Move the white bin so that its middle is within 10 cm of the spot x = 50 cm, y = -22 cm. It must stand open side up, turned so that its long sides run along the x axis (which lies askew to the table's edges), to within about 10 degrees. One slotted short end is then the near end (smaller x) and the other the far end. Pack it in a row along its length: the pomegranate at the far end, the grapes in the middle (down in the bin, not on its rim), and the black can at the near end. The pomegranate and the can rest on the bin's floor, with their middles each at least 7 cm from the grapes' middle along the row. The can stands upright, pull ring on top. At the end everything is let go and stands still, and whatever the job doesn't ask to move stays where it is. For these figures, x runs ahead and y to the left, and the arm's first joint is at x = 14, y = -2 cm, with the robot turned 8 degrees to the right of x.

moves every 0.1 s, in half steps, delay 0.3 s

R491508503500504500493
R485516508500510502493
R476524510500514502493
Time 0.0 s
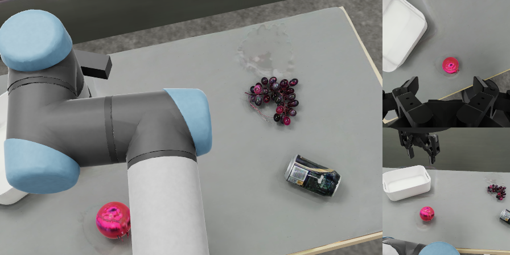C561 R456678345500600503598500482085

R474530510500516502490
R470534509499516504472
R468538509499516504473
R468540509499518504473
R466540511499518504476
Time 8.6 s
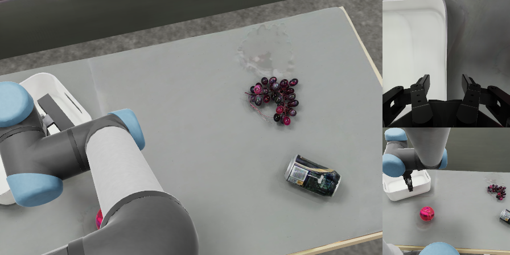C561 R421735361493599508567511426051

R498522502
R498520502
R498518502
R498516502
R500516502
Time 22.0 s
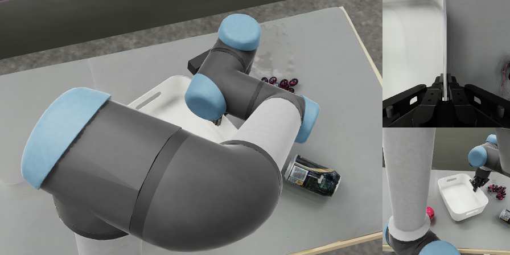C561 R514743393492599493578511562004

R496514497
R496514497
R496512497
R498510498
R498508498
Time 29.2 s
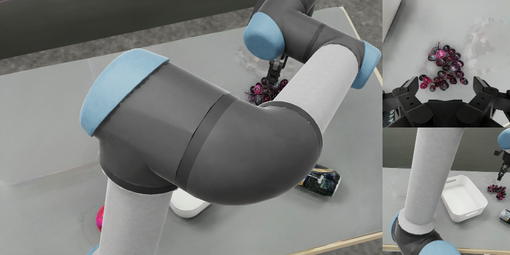C561 R547728419500600500534500594085

R509506506
R507506505
R507508505
R507508505500496500500
R507508505
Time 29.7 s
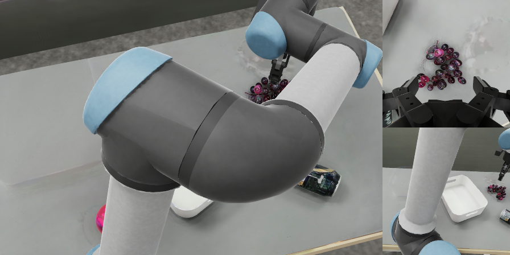C561 R548728419500600500532500595085

R508506503
R508506503
R506506501
R504504501
R502504500
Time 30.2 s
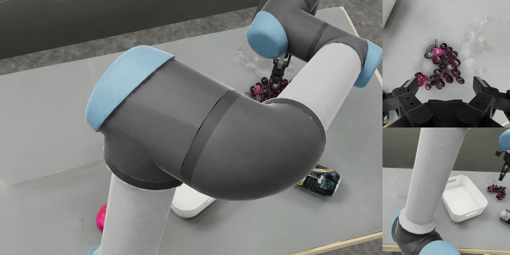C561 R549729420500600500530500595085

R502504500
R502504500
R502504500
hold
hold
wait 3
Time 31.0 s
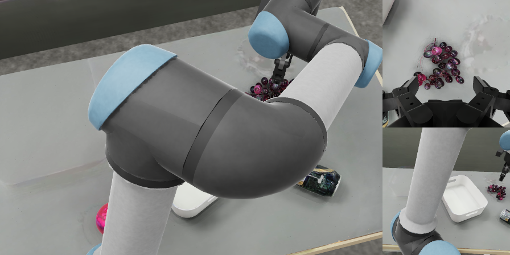C561 R550729420500600500530500595085

R498510500
R498522500
R498534502
R496544499
R496542499
R494544497
R494546497
R492548497
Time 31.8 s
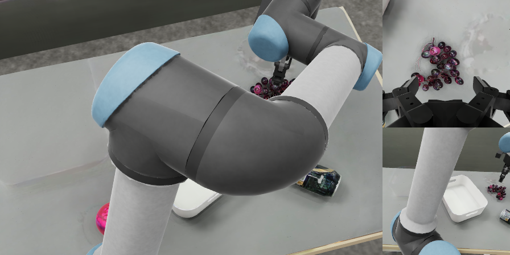C561 R550733421501600500530500595085

R492552497
R492552497
R492552497
R492548497
R492544497
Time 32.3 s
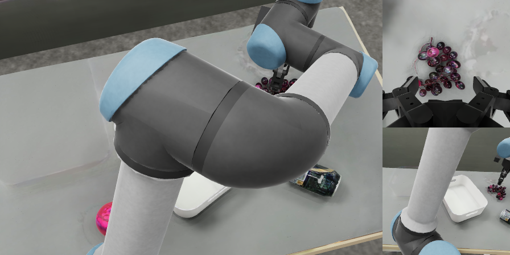C561 R550739421501600500530499595085

R492540497
R492538497
R492536497
R492532497
R492530497
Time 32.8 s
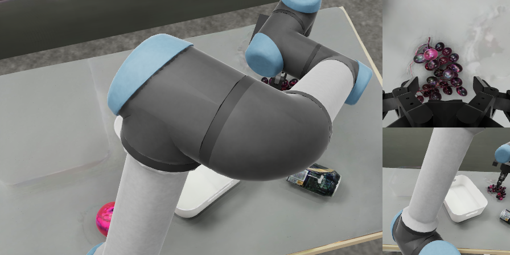C561 R550745421501600500530499595085

R492528497
R493526495
R493524495
R493522495
R492520497
